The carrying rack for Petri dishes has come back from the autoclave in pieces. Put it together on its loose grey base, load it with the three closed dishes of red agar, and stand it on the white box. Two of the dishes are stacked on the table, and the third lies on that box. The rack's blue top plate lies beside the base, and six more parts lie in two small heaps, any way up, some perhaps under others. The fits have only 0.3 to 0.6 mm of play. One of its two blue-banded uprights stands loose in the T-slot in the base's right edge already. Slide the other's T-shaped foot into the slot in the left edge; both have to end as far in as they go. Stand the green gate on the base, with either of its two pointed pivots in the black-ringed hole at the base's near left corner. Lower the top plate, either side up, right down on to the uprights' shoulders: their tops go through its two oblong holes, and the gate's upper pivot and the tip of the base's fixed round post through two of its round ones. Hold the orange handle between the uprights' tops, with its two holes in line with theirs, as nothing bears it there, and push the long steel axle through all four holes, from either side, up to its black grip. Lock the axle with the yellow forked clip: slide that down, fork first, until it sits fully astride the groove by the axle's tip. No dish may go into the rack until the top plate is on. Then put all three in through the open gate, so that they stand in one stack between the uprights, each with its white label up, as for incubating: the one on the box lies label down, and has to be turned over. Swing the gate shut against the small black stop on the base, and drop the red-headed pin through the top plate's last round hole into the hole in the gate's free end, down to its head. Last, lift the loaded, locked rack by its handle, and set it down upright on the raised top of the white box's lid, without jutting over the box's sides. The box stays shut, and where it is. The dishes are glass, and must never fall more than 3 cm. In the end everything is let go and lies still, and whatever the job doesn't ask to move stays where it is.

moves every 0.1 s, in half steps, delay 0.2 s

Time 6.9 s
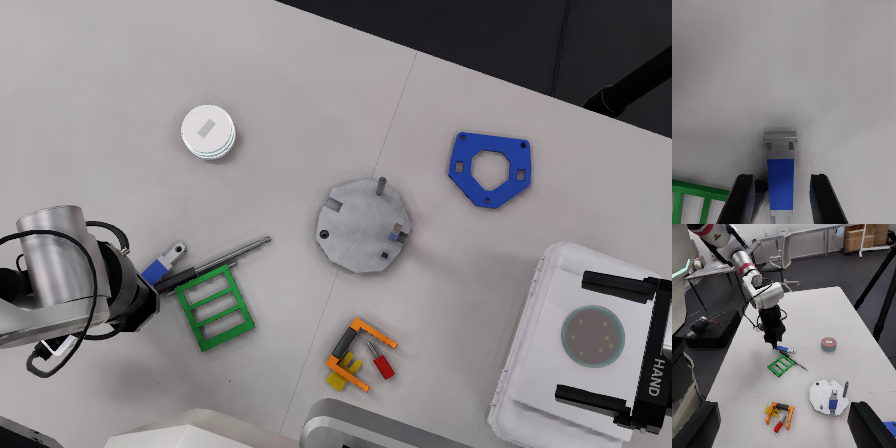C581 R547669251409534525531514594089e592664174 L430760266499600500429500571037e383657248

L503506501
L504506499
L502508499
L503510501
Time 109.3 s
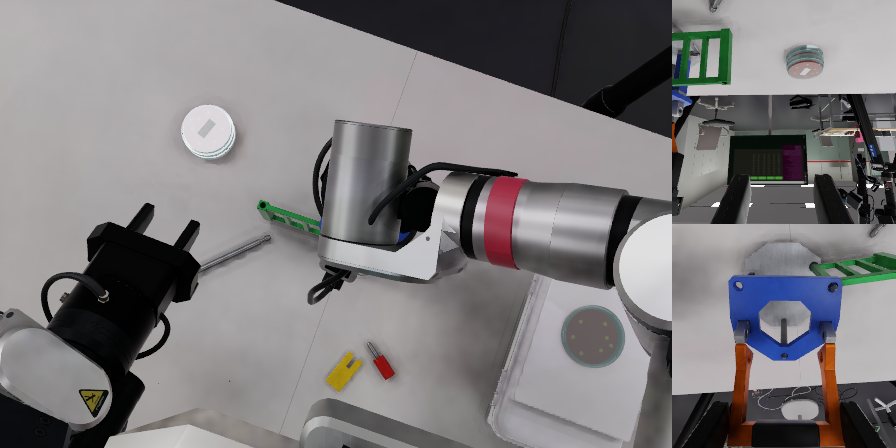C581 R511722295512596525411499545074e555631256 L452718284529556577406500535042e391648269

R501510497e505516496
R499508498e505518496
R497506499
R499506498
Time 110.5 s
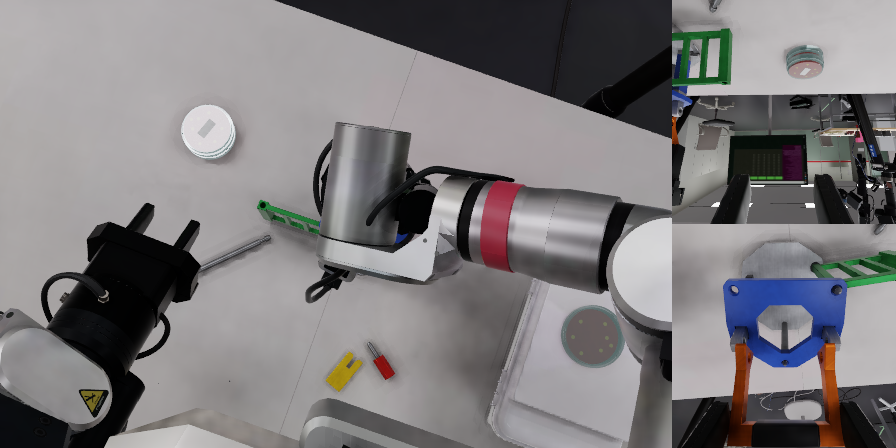C581 R511725295512596525411499546074e555634255 L452718284529556577406500535042e391648269

R499508498
R499508498
R499506498
R499508498
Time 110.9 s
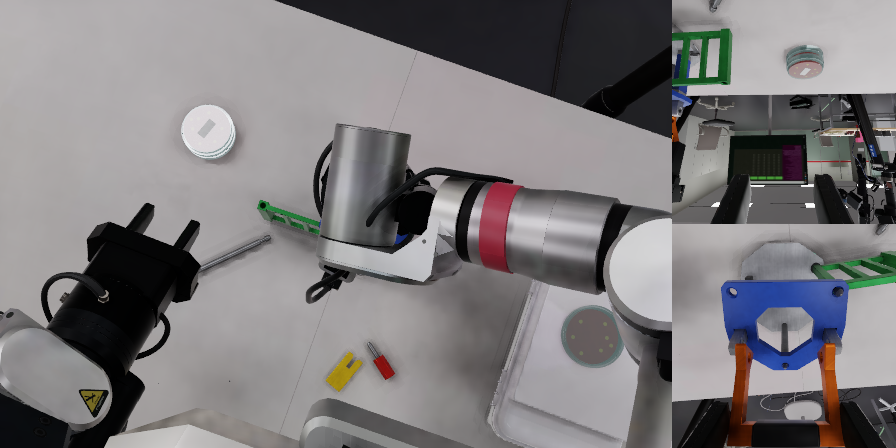C581 R511726295512596525411499546074e555635255 L452718284529556577406500535042e391648269

R499508498e502516495
R499510498e502516495
R499508496
R497506499
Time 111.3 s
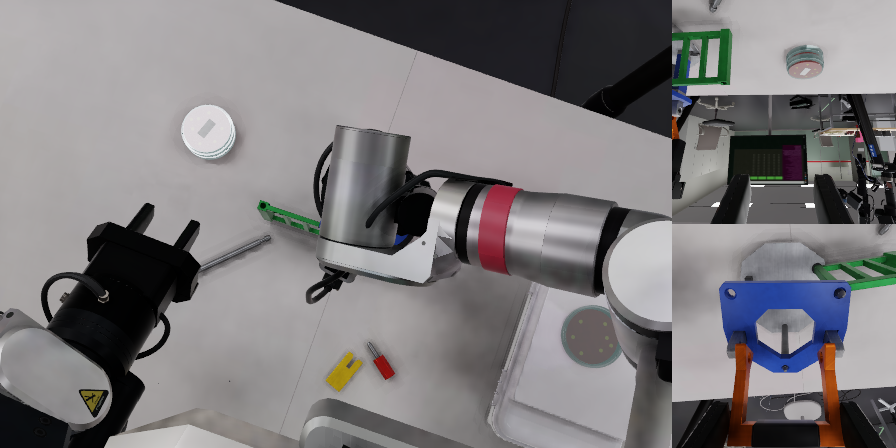C581 R511727295512596525411500546074e555636255 L452718284529556577406500535042e391648269

R497508499
R499508498
R499506498
R499506498
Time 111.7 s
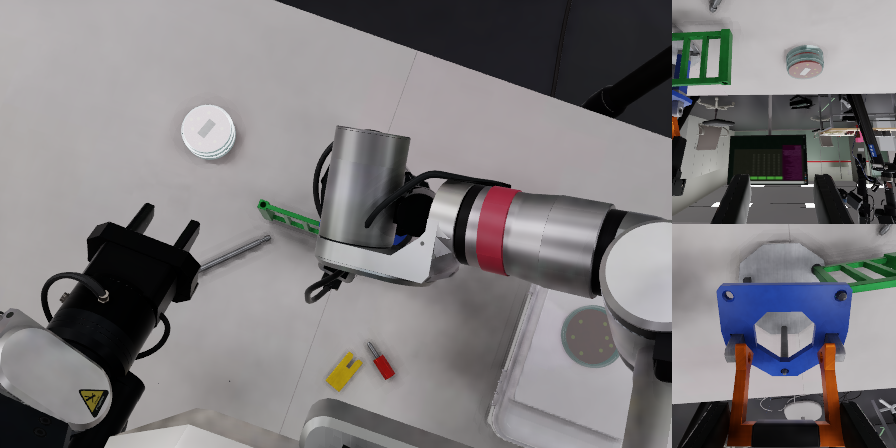C581 R511728295512596525411499546074e555637255 L452718284529556577406500535042e391648269

R499508498
R499506498
R499504498
R499504498
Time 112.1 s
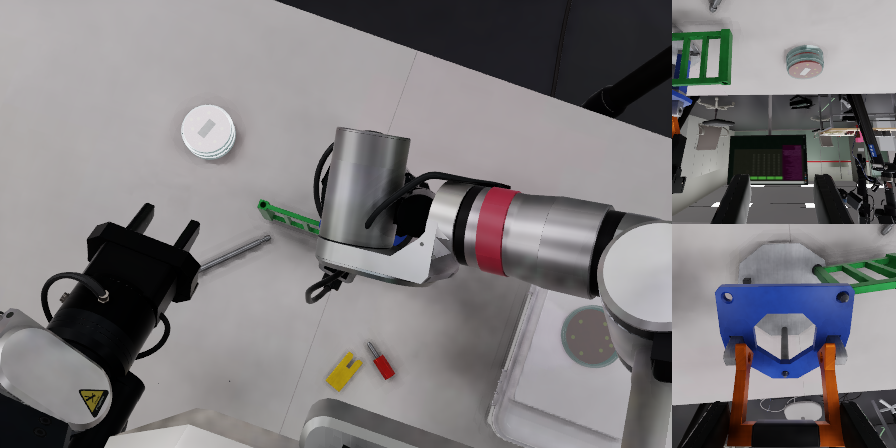C581 R511729295512596525411499546074e554638255 L452718284529556577406500535042e391648269

R499504498
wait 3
L499506498497498499500e499500498
L497518497490496497500e497500497
L495536493482494496500e494498494
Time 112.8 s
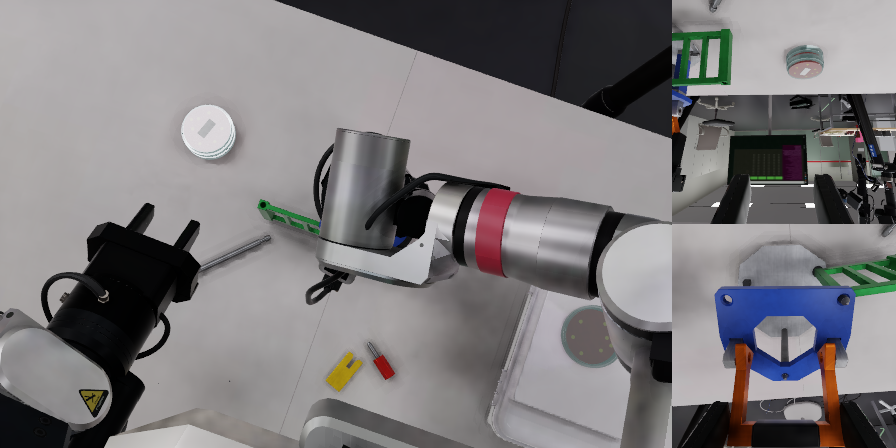C581 R511729295512596525411499546074e554638255 L452718284529557577406501535042e391648268

L488550491477492495500e490500491
L485562486470488494500e489500487
L479570482463482492500e486500484
L478572480460476489500e485500482
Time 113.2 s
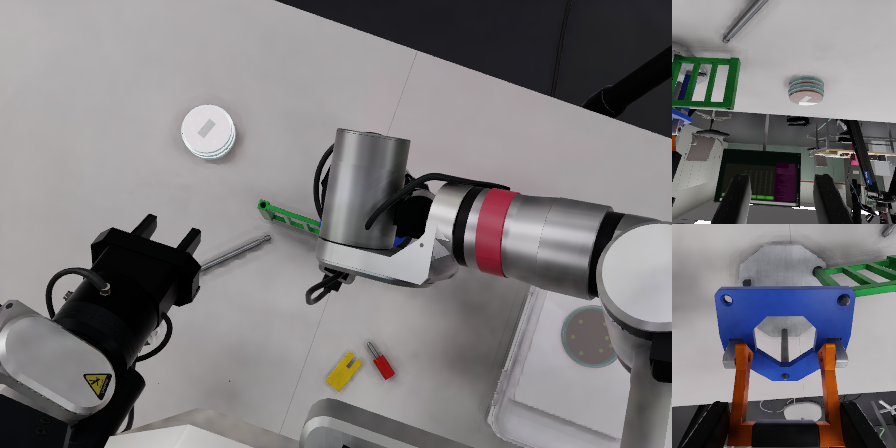C581 R511729295512596525411499546074e554638255 L450728281527569567405511528042e389648267

L475572477457470486500e485498482
L474566475453466483500e483496481
L477558476455462480500e483494481
L480548480456458477500e483494481
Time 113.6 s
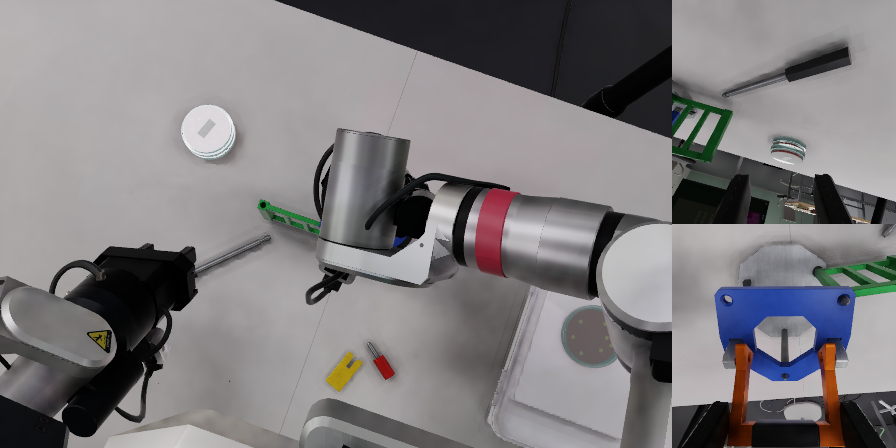C581 R511729295512596525411499546074e554638255 L445744275524585546404527501042e386647263

L488536483457456475500e483492481
L490524491462456475500e485492482
L495514498465456474500e486492484
L498506505470458475500e488492485
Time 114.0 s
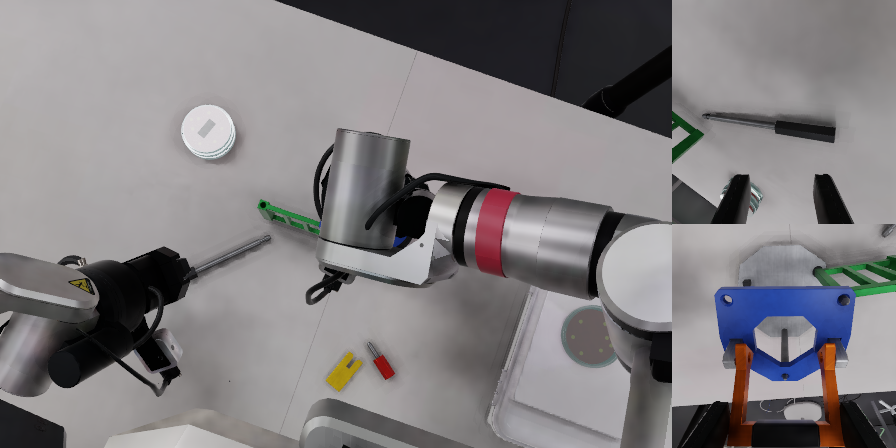C581 R511729295512596525411499546074e554638255 L443752271529592525416538461042e383646259

L501500510477464478500e489494487
L502496512483470481500e492494490
L501496510486478486500e494494494
L497498510493488492500e496496495
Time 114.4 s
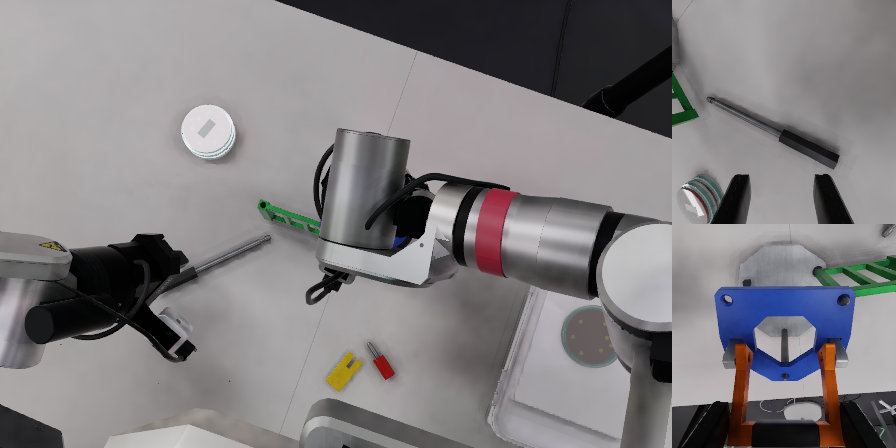C581 R511729295512596525411499546074e554638255 L444752272540590517438540433042e381644257

L499498504499494496500e497498499
hold
hold
hold
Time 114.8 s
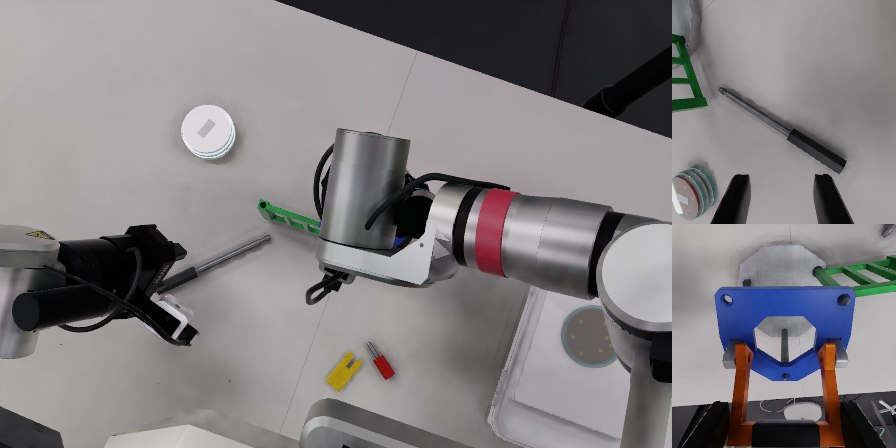C581 R511729295512596525411499546074e554638255 L444752273542589517444541428042e380644256

hold
L501502496496498499500e501500502
L503512484487488492500e500508494
L505520471476474481500e498518482
L507526459467460473500e498526469
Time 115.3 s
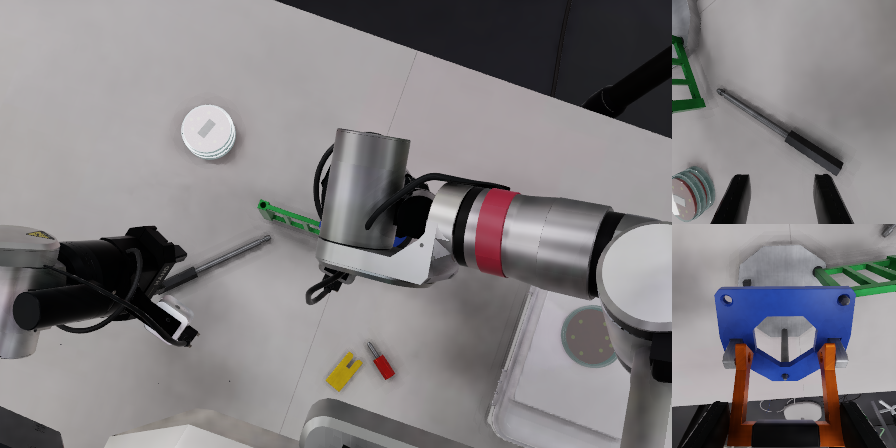C581 R511729295512596525411499546074e554638255 L444752272544589515447539425042e380645255

L506524462461450469500e497530461
L505520471462442465500e497530455
L497514486466436463500e496530446
L483508495470434464500e495526444
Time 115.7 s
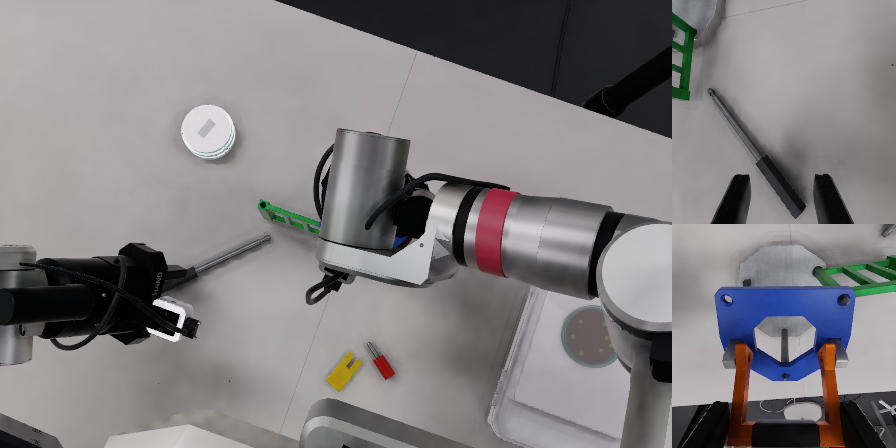C581 R511729295512596525411499546074e554638255 L446757265559580511486524404042e379649248

L472504506478440468500e496520448
L466500512484446474500e498516454
L469500513491456480500e500512464
L477500508494474489500e500508477
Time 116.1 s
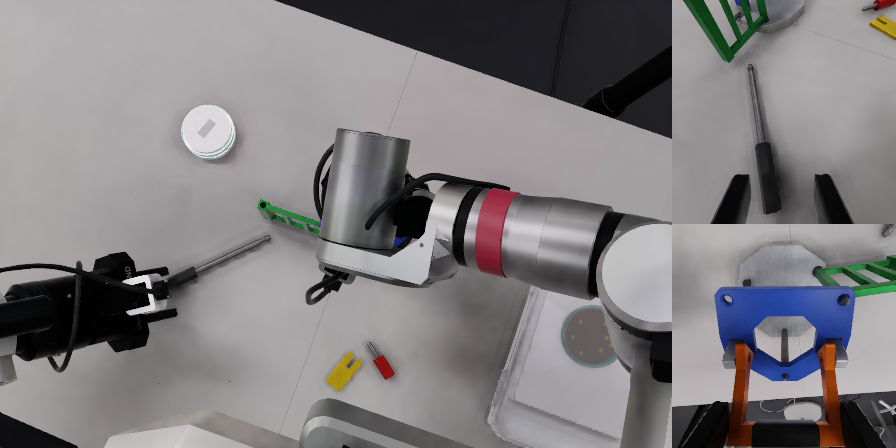C581 R511729295512596525411499546074e554638255 L441757266569567527533504406042e379654239

L492500501497490497500e500502489
hold
hold
hold
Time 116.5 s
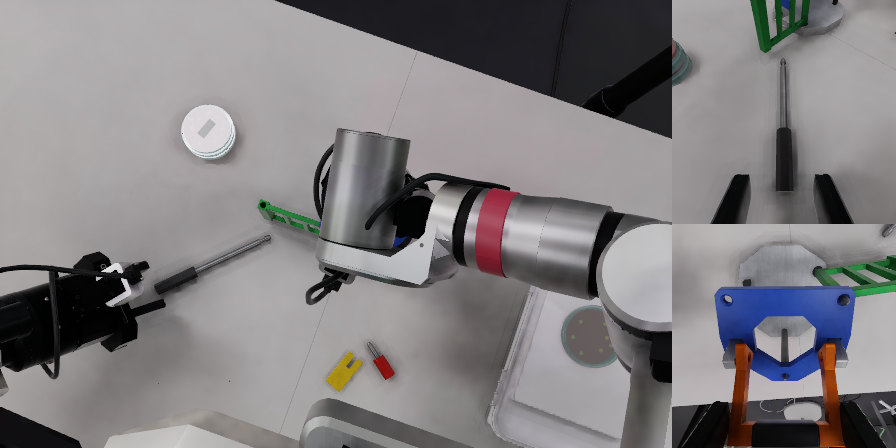C581 R511729295512596525411499546074e554638255 L438757267568565534544500410042e378655235

hold
L504504499499500498488
L504506501500500500488
L503508503501500502493
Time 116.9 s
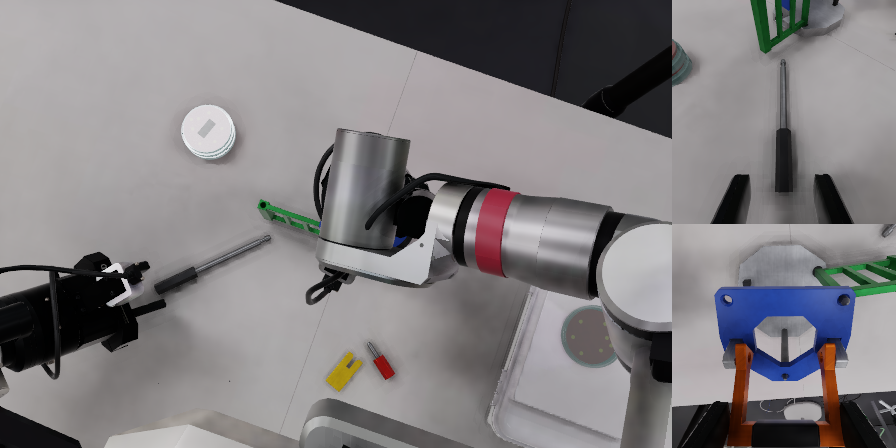C581 R511729295512596525411499546074e554638255 L438757267569564533544499410038e379655235

L503508503
L504508505
L503508503
L503508501
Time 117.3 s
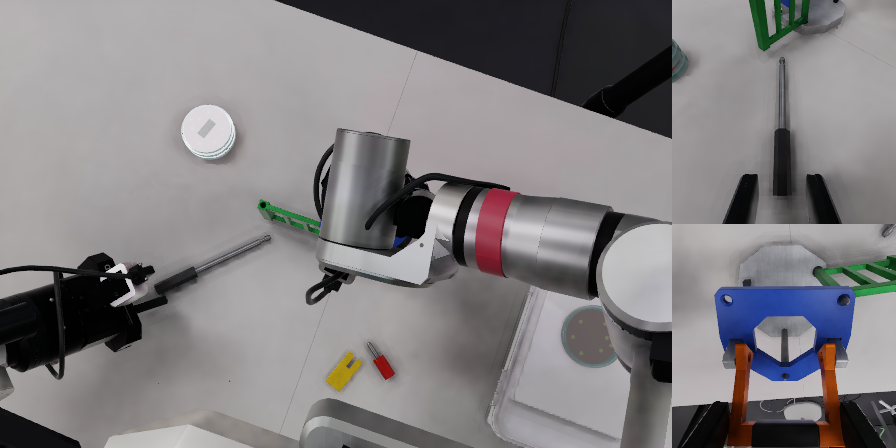C581 R511729295512596525411499546074e554638255 L439759267568565534544500410031e379656235

L503508503498502501500
L505506502
L503506503
L501508502
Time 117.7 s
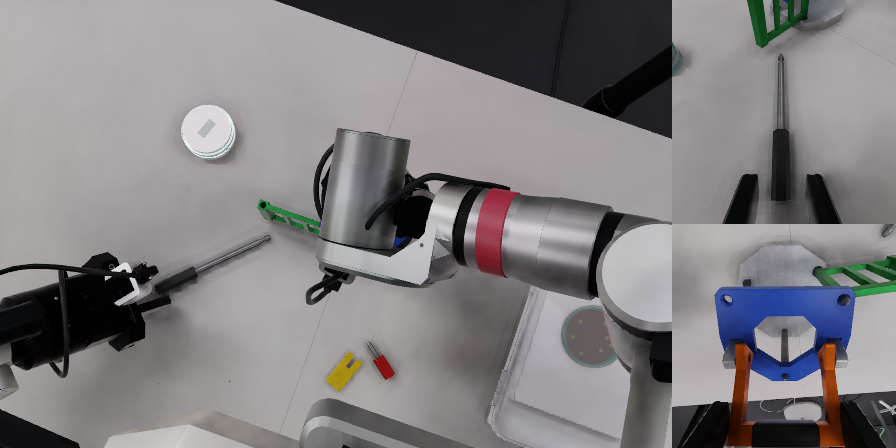C581 R511729295512596525411499546074e554638255 L440760268569565532543499410031e380658236

L505508502
L506506504
L506506504
L506506504
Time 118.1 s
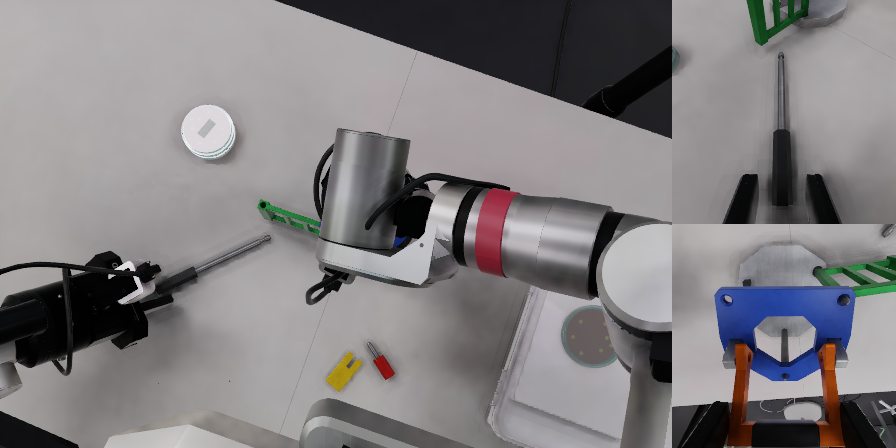C581 R511729295512596525411499546074e554638255 L440761268568565532543499410031e381659236

L508506504
L505506502
L505506502
L505506502
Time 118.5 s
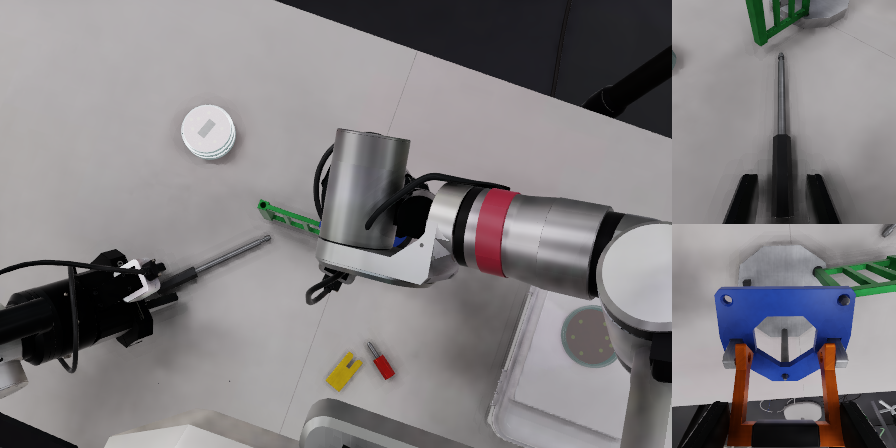C581 R511729295512596525411499546074e554638255 L442762268568565532543499410031e382660237

L506506504
L506506504
L506506504
L505506502
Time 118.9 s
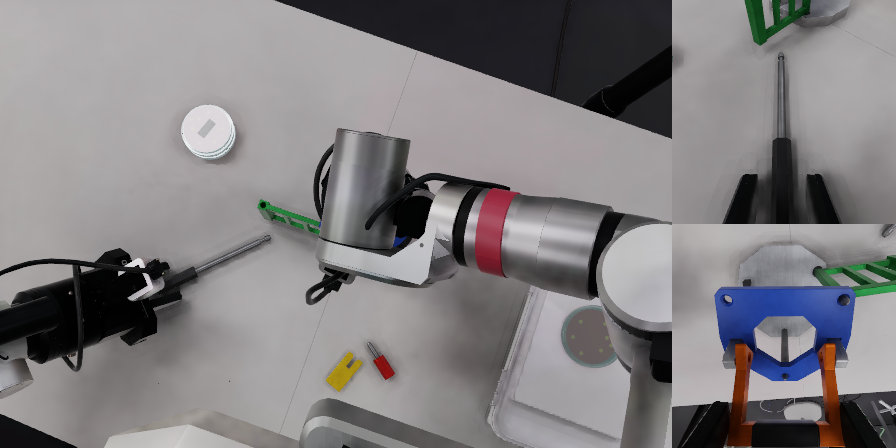C581 R511729295512596525411499546074e554638255 L443764269568565532543499410031e383661237

L503504501
hold
hold
hold
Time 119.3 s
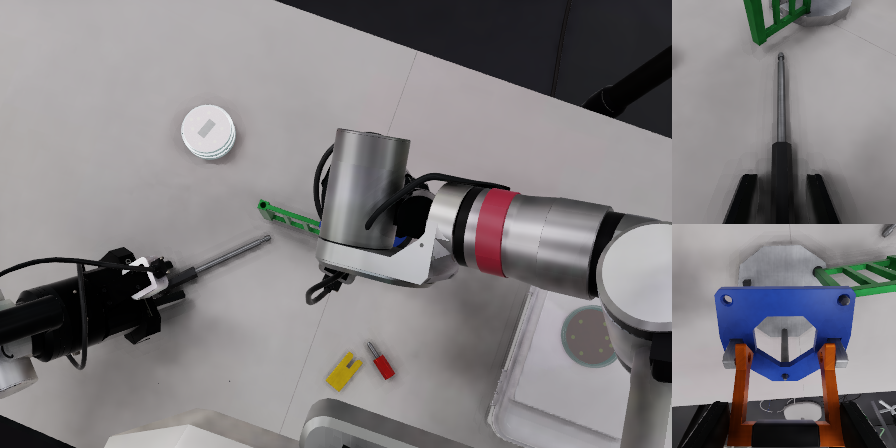C581 R511729295512596525411499546074e554638255 L443764269568565532543499410031e384662237

L500500500501500502469
L500500500501500502469
L503500501500500500484
L501500502500500500486
L501500502500500500486
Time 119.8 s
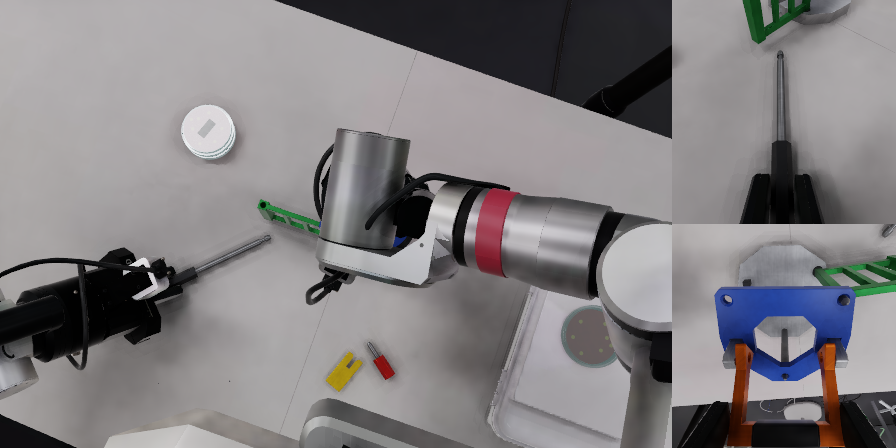C581 R511729295512596525411499546074e554638255 L443764269568566532543500410015e384662237

L500500500500500500486
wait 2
L500490500
L500480500
L501452510504506501490
L505428520509512501490
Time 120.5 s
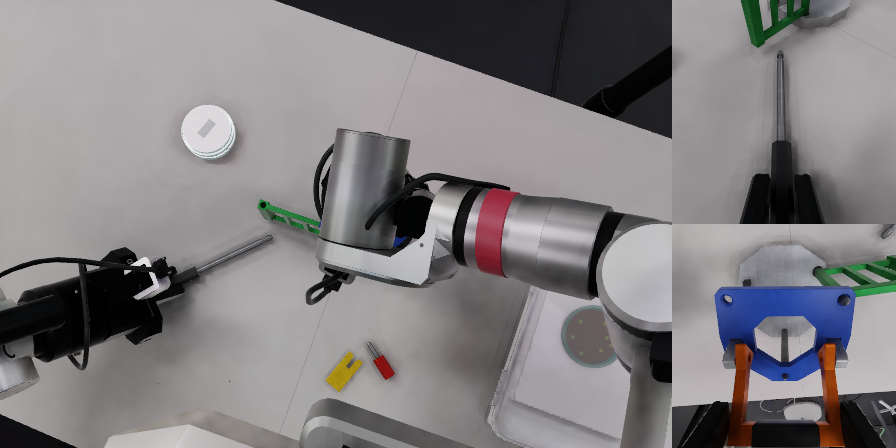C581 R511729295512596525411499546074e554638255 L444762269568566532543499410015e382659238

L509432531513520500490
L512446534515526499490
L517452536517528500490
L517454536517526500490
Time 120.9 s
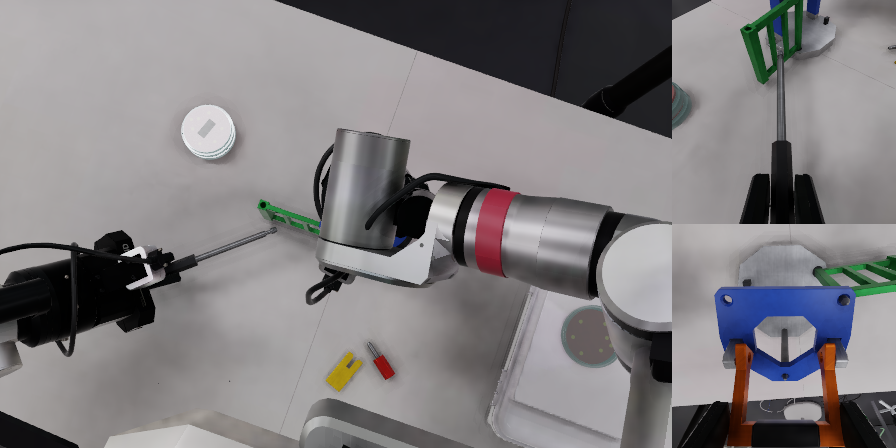C581 R511729295512596525411499546074e554638255 L446749274573563528531507405016e378651242

L517456536516526498490
L515456537516528498490
L508474523509516501490
L501492508
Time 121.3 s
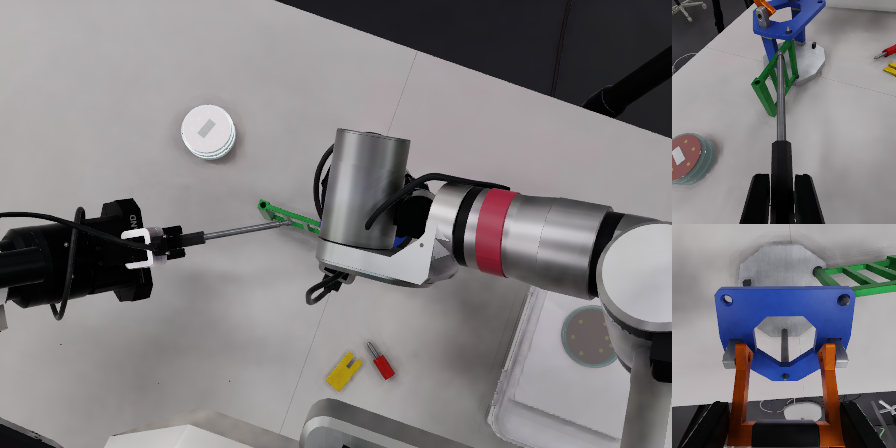C581 R511729295512596525411499546074e554638255 L450740281578559521512519402016e378646250

hold
hold
hold
hold
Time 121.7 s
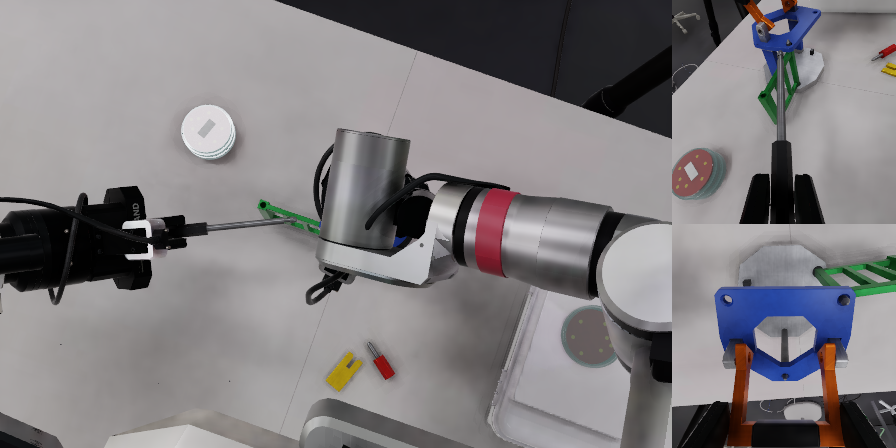C581 R511729295512596525411499546074e554638255 L450739283578560520510520402016e379644253

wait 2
L502502506502502499490e503504503
L509504520508506497490e511512513
L520506538513514495490e524522525
L527508552519522493490e535528539
L533508563521528493490e547532549
L539504567523534494490e556528556
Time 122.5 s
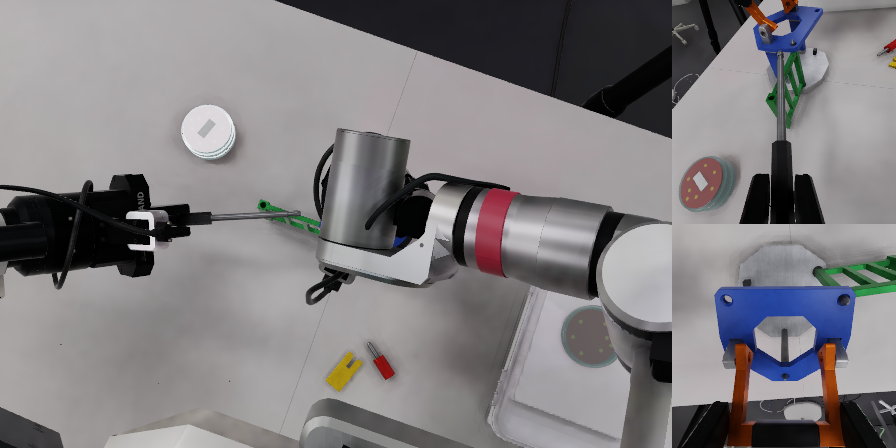C581 R511729295512596525411499546074e554638255 L452741289581556517501528404016e383647258

L541498568525536498490e561522559
L540492566522538501490e564512560
L535486564520538503490e564504556
L529482558519532506490e557498548
